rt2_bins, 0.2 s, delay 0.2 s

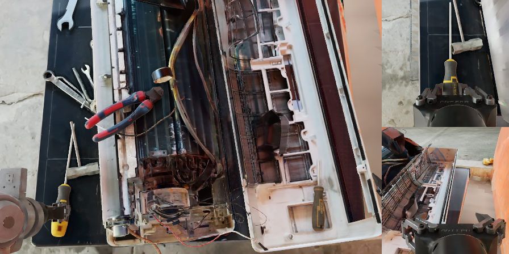R 304 -338 221, 80 22 -56, 27 -96 0, 102. L 266 330 19, 23 -11 -97, -2 -99 11, 33. Camera 92 46 1063, 33 0 -94, -1 -100 0

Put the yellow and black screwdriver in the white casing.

0 128 128 128 128 128 128 0 129 133 148 128 127 128 211
